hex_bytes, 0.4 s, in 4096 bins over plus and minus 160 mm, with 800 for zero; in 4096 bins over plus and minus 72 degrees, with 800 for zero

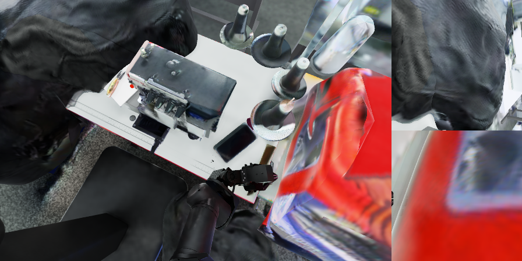R 270 767 63, 88 48 6, 7 0 -100, 0. L -549 476 425, 52 57 63, 76 2 -65, 107. Camera 783, 0 96 29, 100 0 0

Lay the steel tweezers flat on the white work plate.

8518097B38337F07E2B61800800800800800800000
